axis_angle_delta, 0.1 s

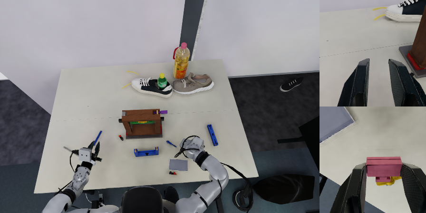R 255 -251 50, -10 -14 -99, 81 -59 0, 34. L 320 252 151, 96 -20 -20, -21 -98 -3, 21. Camera 36 -40 1035, 47 -3 -88, -5 -100 1

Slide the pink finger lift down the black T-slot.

right position: -0.8 2.7 1.0; rotation: 0.15 0.05 0.99 9.5; gripper: 0.0
left position: 0.0 0.0 0.0; rotation: -0.19 -0.97 -0.13 0.1; gripper: 2.0
